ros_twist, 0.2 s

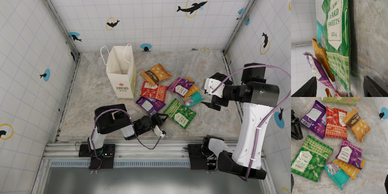R 182 -237 349, 49 53 -69, 87 -26 42, 96. L 183 -84 41, 48 -81 -33, -16 29 -94, 49. Camera -174 0 943, 49 3 -87, 1 -100 -3

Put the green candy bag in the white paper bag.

right_twist: {linear: {x: 0.000, y: 0.000, z: 0.000}, angular: {x: 0.00, y: 0.00, z: 0.00}}
right_gripper: {position: 0.096}
left_twist: {linear: {x: -0.002, y: 0.000, z: 0.002}, angular: {x: 0.00, y: 0.00, z: 0.00}}
left_gripper: {position: 0.050}
